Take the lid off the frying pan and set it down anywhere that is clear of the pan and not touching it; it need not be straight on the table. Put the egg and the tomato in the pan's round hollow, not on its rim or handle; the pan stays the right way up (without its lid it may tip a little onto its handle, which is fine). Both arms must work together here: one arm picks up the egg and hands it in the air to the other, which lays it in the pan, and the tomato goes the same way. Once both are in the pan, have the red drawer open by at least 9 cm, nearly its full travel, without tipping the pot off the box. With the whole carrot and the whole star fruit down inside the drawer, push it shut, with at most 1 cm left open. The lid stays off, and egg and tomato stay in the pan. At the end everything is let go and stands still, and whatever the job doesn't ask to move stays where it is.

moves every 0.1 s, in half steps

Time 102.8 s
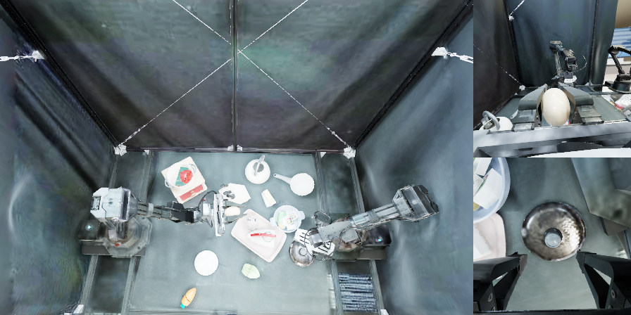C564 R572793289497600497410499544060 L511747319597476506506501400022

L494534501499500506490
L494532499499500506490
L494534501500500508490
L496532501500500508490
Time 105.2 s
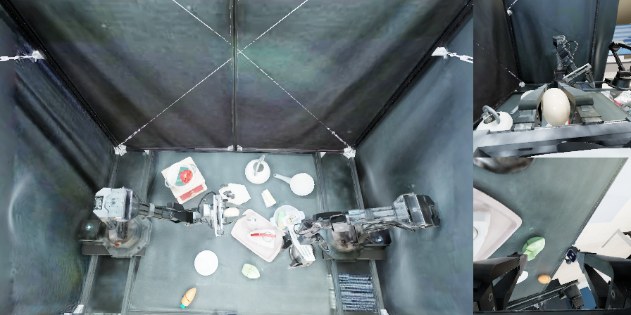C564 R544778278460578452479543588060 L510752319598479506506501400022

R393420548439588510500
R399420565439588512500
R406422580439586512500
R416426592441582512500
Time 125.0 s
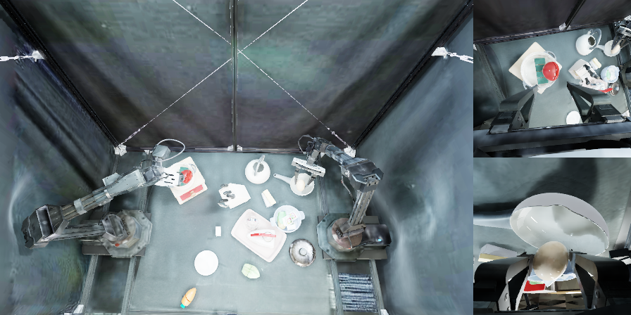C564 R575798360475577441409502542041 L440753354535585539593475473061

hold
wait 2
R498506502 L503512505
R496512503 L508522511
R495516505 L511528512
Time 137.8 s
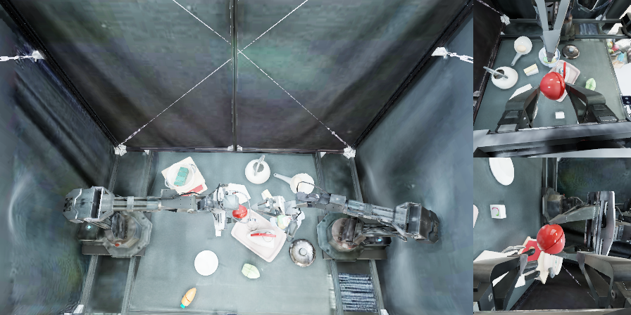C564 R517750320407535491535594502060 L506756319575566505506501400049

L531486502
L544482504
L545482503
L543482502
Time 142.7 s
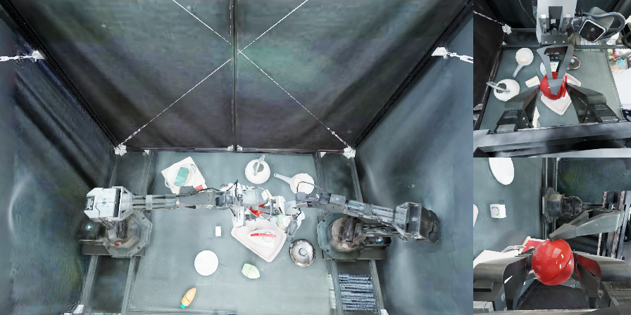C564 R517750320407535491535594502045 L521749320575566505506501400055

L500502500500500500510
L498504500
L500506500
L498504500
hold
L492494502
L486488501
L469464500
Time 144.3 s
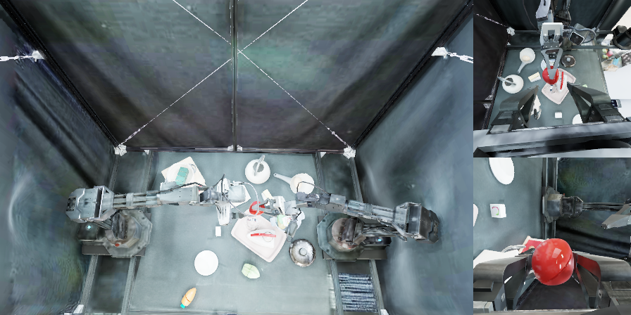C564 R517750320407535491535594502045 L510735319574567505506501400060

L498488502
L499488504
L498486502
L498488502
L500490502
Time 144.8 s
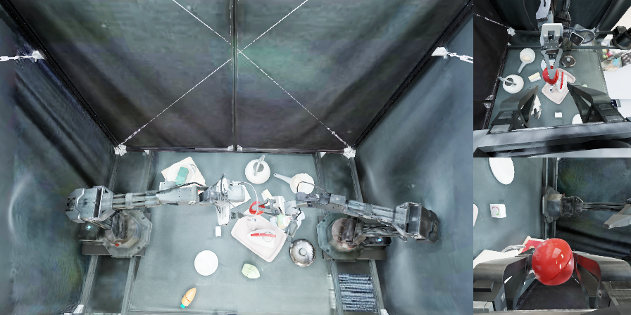C564 R517750320407535491535594502045 L509734319574567505506501400060

L500494500
hold
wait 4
R500500500502498500490
R501506506505496497490
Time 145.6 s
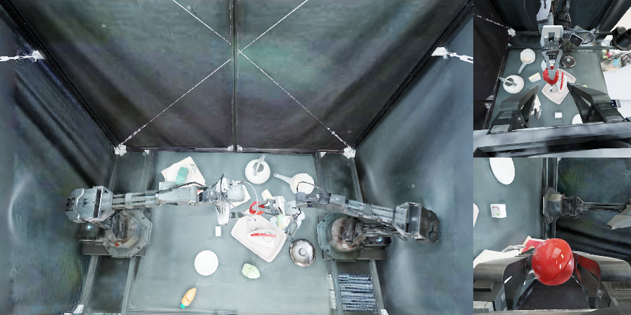C564 R517751320407536491536593503045 L509734319575566505506501400060

R504512511513494495490
R507516523521492492490
R511522533528490488490
R514530540533486483490
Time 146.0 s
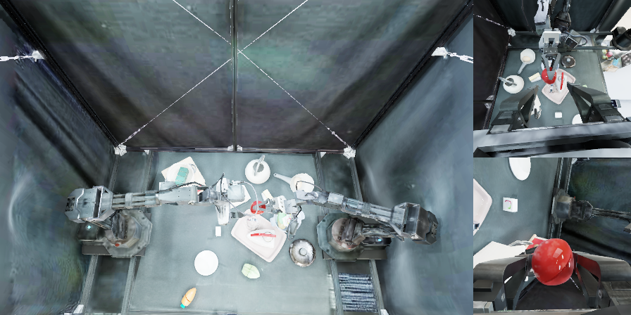C564 R518755322410543490541590516045 L509734319575566505506501400060

R522538547537484480490
R529546551540480476490
R540554557541478469490
R552562565540476466490
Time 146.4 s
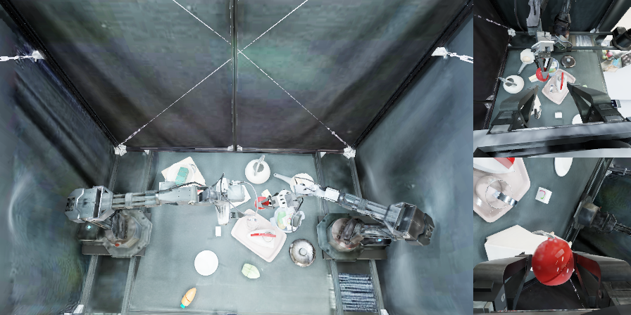C564 R524764330420559490551576541045 L509734319575566505506501400060

R565566569539476462490
R578570572536476456490
R590570574533474453490
R603568575531474449490
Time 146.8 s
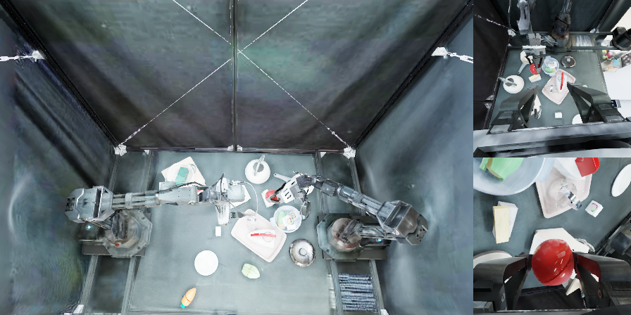C564 R538777342440580493560551562045 L509734319575566505506501400060

R615564575526476448490
R624558569522478447490
R627550565516478448490
R628542560512480449490
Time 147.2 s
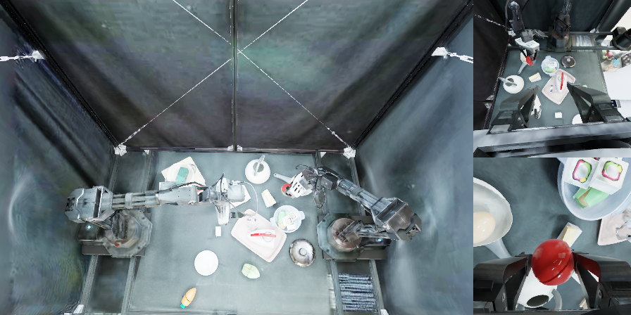C564 R559787353468595496562524574045 L509734319575566505506501400060

R625532555509482451490
R617522546508484456490
R605514538505486462490
R590510531504488467490
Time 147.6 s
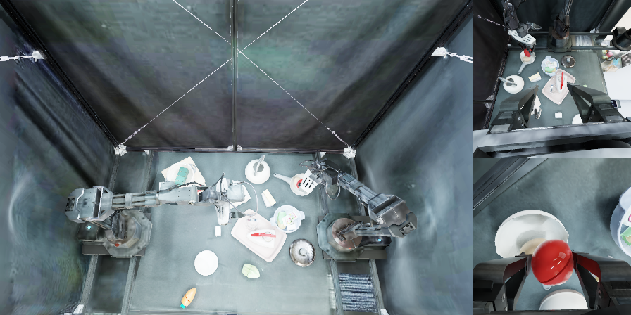C564 R577792359493600497560507580045 L509734319575566505506501400060

R572506524503492475490
R548502515501494484490
R527498511502496491490
R514498507501496496490
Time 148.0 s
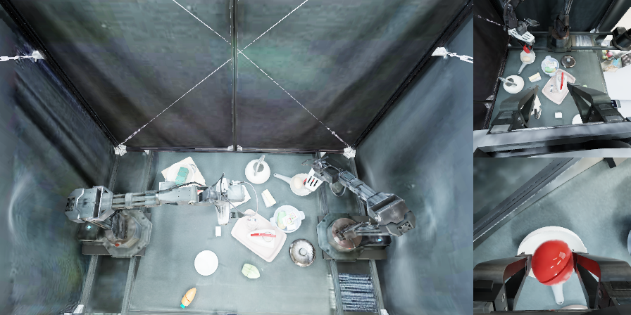C564 R584793361501600497559502581045 L509734319575566505506501400060

R507496507
R507496507
R507496507
R507496507
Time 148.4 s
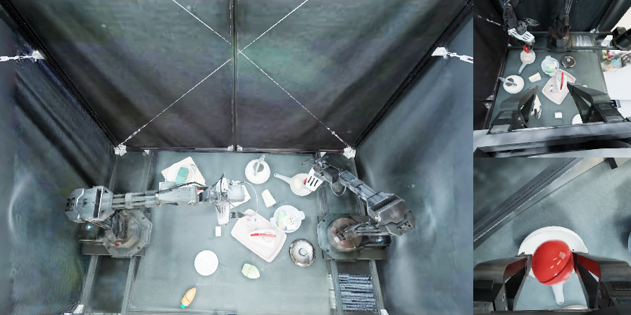C564 R584792362502600497558502582045 L509734319575566505506501400060

R507498505
R504498501
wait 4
R498510500
R498524500
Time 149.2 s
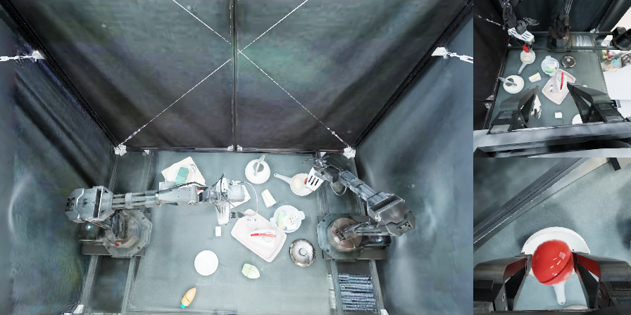C564 R585793362502600498557501582045 L509734319575566505506501400060

R498528498
R501536494
R502540491
R502544489
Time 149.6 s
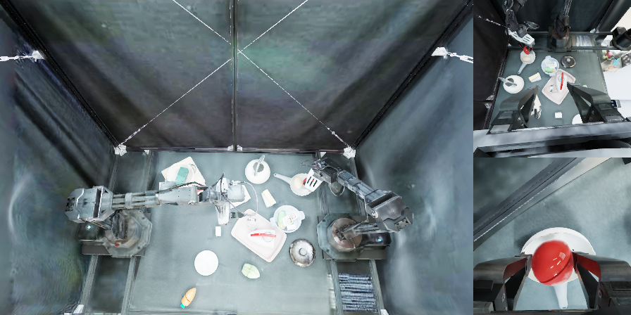C564 R584797363501600498558500582045 L509734319575566505506501400060

R502540489
R506534487
R509530484
R511528482
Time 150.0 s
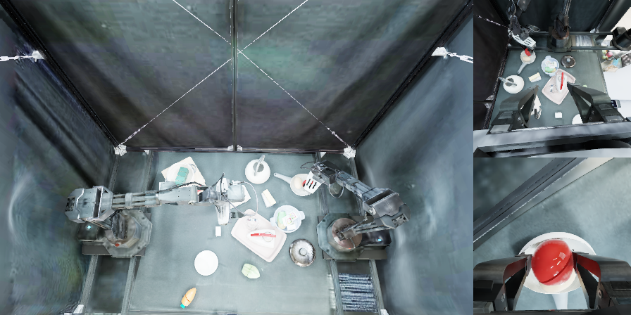C564 R585802362501600499557500582045 L509734319575566505506501400060

R511524484
R508518488
R506512489
R506510489
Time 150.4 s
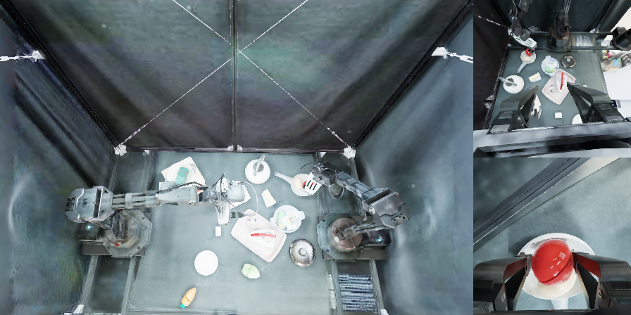C564 R586803362501600499557500582045 L509734319575566505506501400060

R504510489
R506510489498500498514
R503506493498500498511
R501504494498500498508
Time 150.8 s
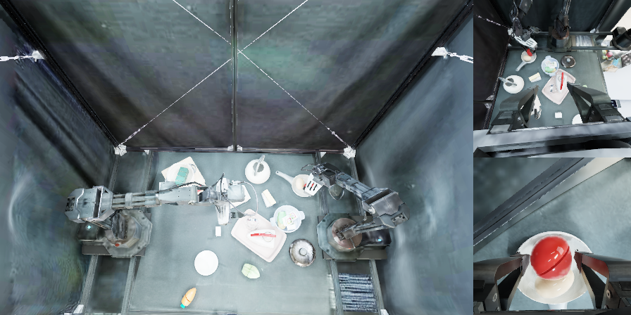C564 R586804361502600498557501582055 L509734319575566505506501400060

hold
hold
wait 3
R500486498
R500470500
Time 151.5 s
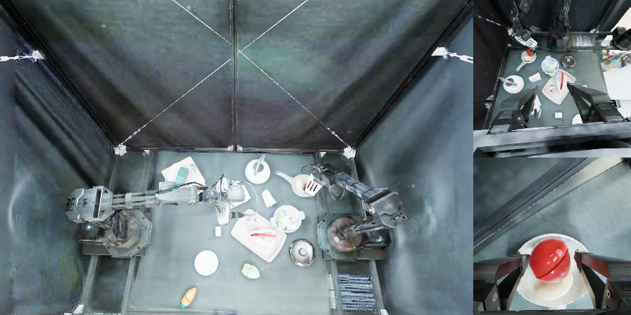C564 R587803360503600496557501582055 L509734319575566505506501400060

R496432503
R496400509
R496382509
R498378509
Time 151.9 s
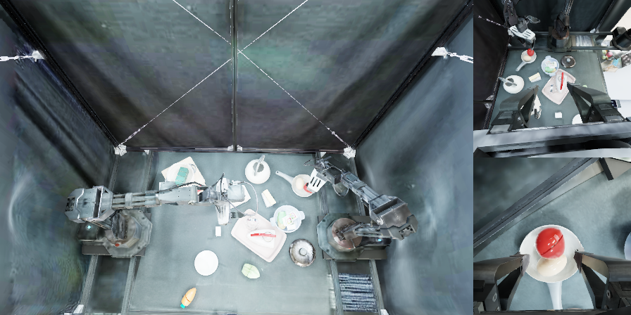C564 R586788360503600496557502582055 L509734319575566505506501400060

R497402507
R497428507
R498460509
R498478509
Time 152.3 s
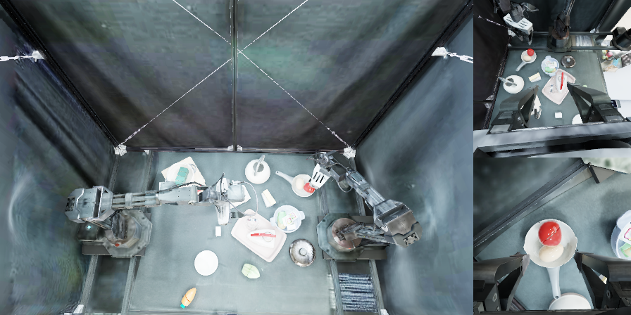C564 R586778360503600496557502582055 L509734319575566505506501400060

R498488509
R498490509
R498490509
R498490509
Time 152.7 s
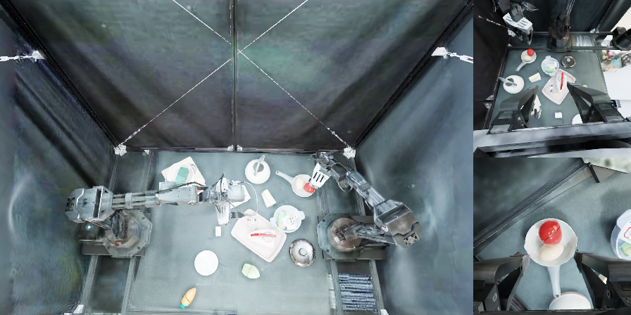C564 R586778360503600496557501582055 L509734319575566505506501400060

R500492508
R499494506
hold
hold
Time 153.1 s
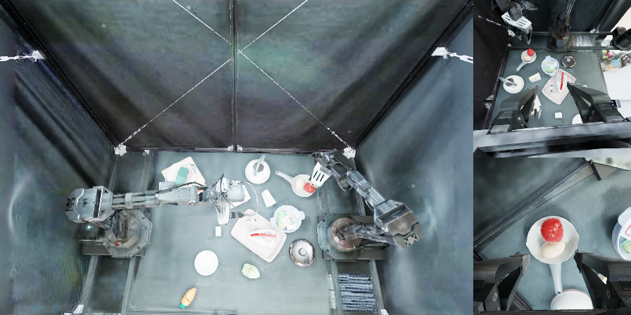C564 R586777361502600497557501582055 L509734319575566505506501400060

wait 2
L495514503505500505500
L478552511518506519500
L447608523534514540500
L412660532549524562500
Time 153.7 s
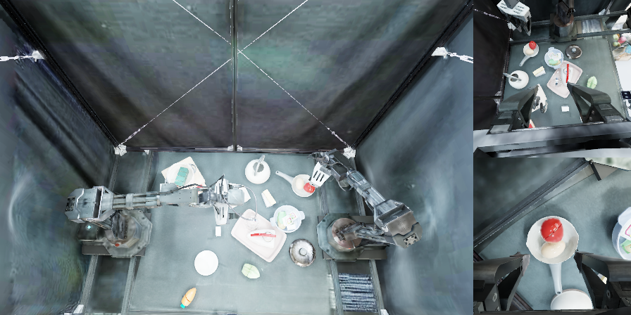C564 R586777361502600497557501582055 L504743322566574512500516401060

L380686544562534577500
L352688556569542588500
L334672566570548596500
L327646571566548597500
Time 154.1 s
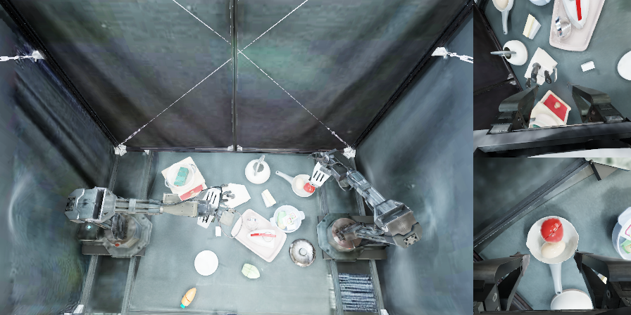C564 R586777361502600497557501582055 L480772332530589534460544420060

L330616570561546594500
L352584564553544583500
L380558550542536569500
L417538535528522549500
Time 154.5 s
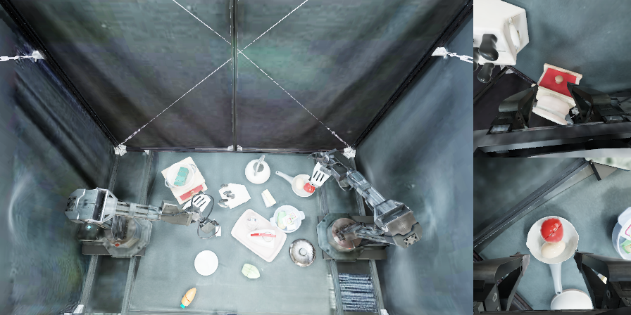C564 R586777361502600497557501582055 L458784342503582557425540447060

L453524518514510528500
L473516507505504515500
L480514504502502512500
L484512503502500510500
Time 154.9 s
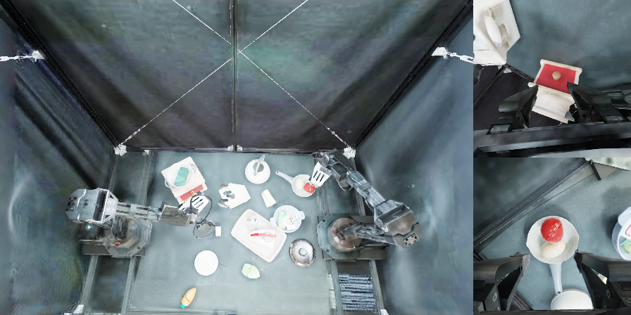C564 R586777361502600497557501582055 L456785344501580559421537451060

L484512503504500507500
L486512503502500508500
L488510500501500506500
L492508500
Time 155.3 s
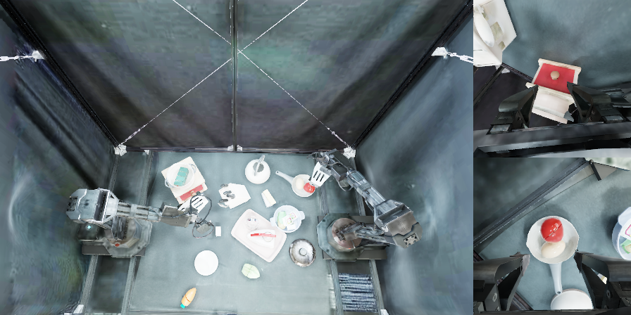C564 R586777361502600497557501582055 L454786344499580560420535451060

L496504499
hold
hold
hold
L495514507500500500490
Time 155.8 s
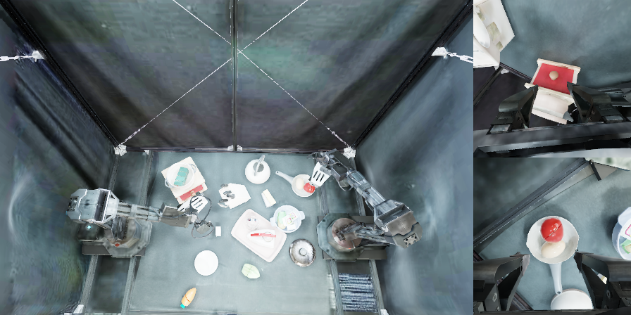C564 R586777361502600497557501582055 L454787344498580560420534452059

L495522515500500500490
L492538530500498500489
L490550543500496500494
L490546541
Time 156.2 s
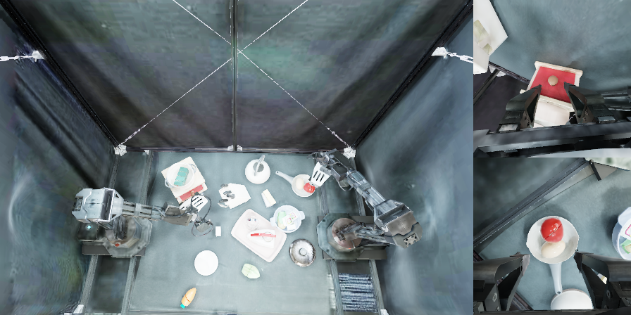C564 R586777361502600497557501582055 L453794348498580560419534452046

L492536534
L494522522
L497512515
L498506511
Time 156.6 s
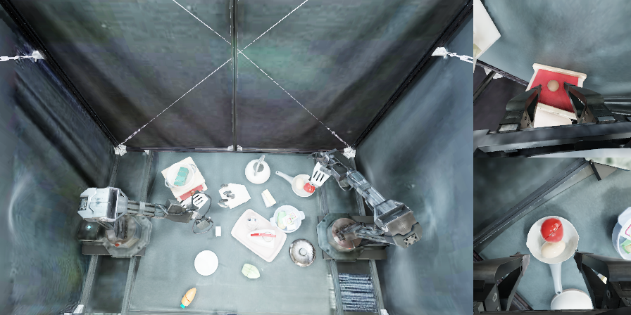C564 R586777361502600497557501582055 L453797350498580560419534452046

L496504509
L495502507
L495500507
L497498507
L497498507
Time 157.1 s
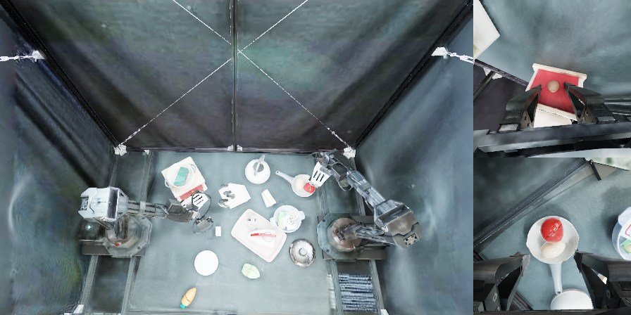C564 R586777361502600497557501582055 L452798351497580560419534452046

L497500505500498498463
L498500502500500500463
L500498502500500500477
L500498502500500500485
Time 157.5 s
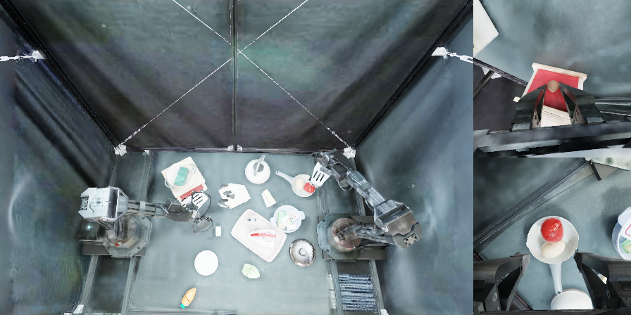C564 R586777361502600497557501582055 L452798351497580560420534451026

L500498500500500500485
L500498502500500500485
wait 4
L508498488
L516498476
L533500451
L547500429
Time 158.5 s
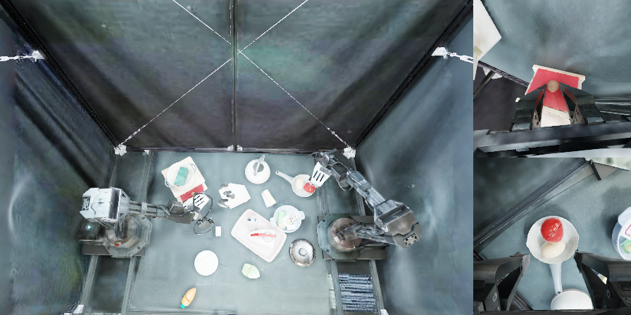C564 R586777361502600497557501582055 L454798348496580560420534450026

L537500442
L539500441
L546500434
L538500444
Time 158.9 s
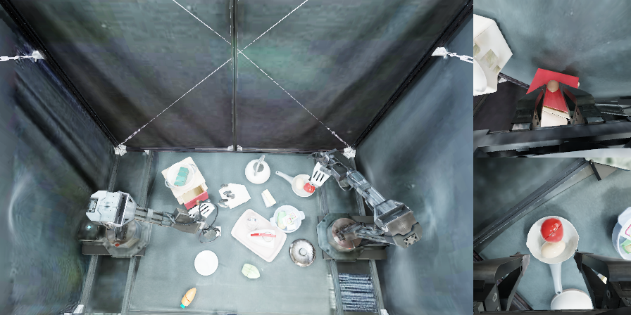C564 R586777361502600497557501582055 L460798339496580560420533450026

L536500444
L539498441
L534500446
L526500458
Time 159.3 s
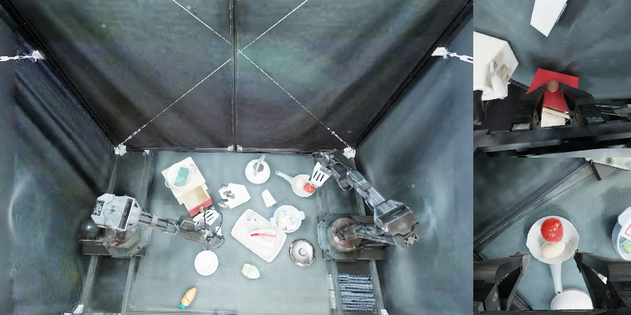C564 R586777361502600497557501582055 L464798332496580560420533450026

L517498474
L513498481
L511500484
L511500486
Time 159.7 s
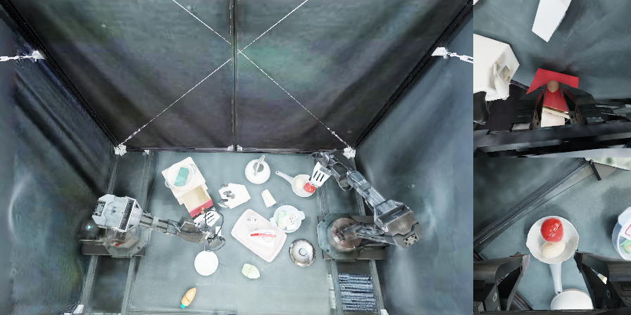C564 R586777361502600497557501582055 L465798332496580560420533450026

L509500484502504498521
L511498486500504498521
L508498488500504498515
L503500495
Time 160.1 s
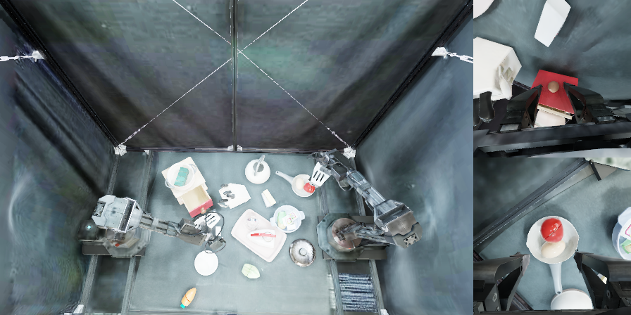C564 R586777361502600497557501582055 L466797330497580560420534451045

hold
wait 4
L499488494
L500476488
L502442481502500500516
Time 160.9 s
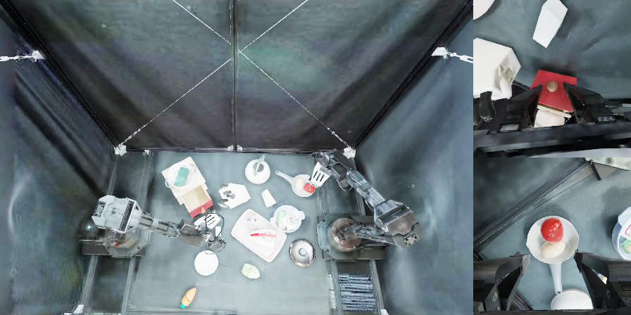C564 R586777361502600497557501582055 L466796329496580560419533451048

L504410481500500498516
L506412487499500496509
L503430493
L502458498
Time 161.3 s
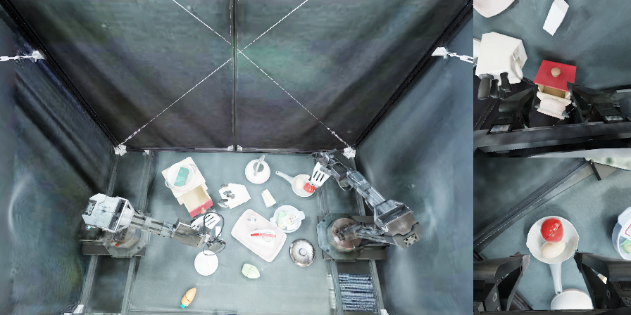C564 R586777361502600497557501582055 L466785326497580560419534451060

L502476500
L502486500
L502488500
L502488500
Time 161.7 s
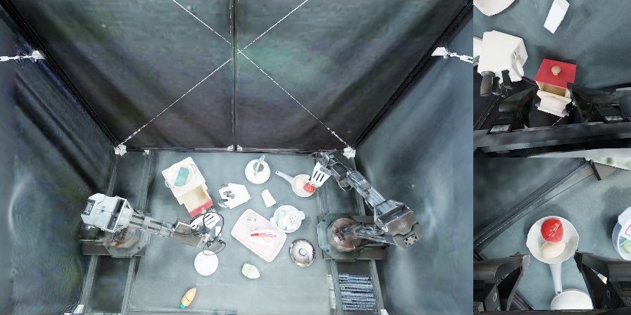C564 R586777361502600497557501582055 L466783326497580560420534451060

L502488500
L504492499
L502496502
hold
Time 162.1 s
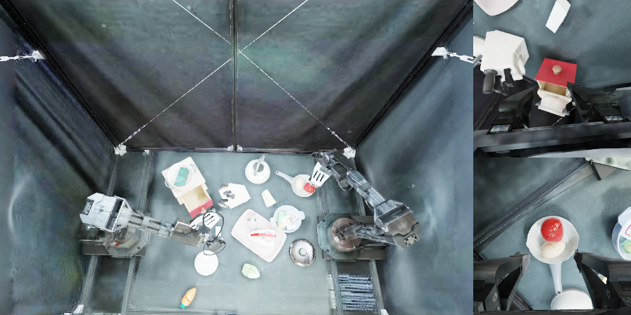C564 R586777361502600497557501582055 L466782326498580560420534451060

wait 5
L504500489500504502500
L512504457497516505500
L521514408494534511500
L525524358493552516500
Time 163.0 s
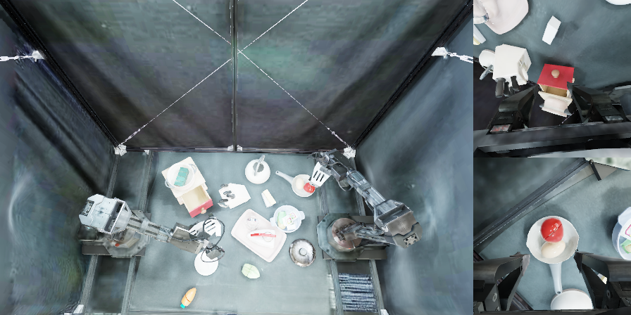C564 R586777361502600497557501582055 L469782317503581558413531461060

L519534317492568522500
L503540287491578526500
L479544270491584528500
L452544267493584528500
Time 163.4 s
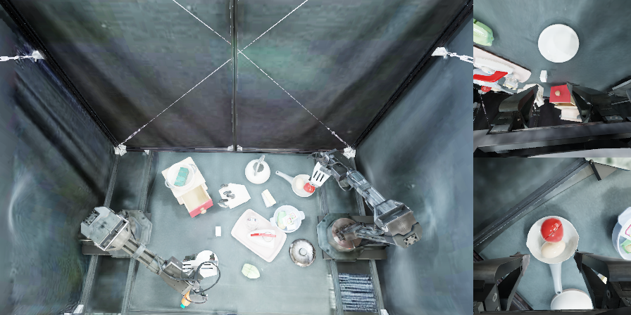C564 R586777361502600497557501582055 L469787279517586549402516506060

L429544278495582525500
L414542301499576525500
L408538335500566520500
L418532376499552516500
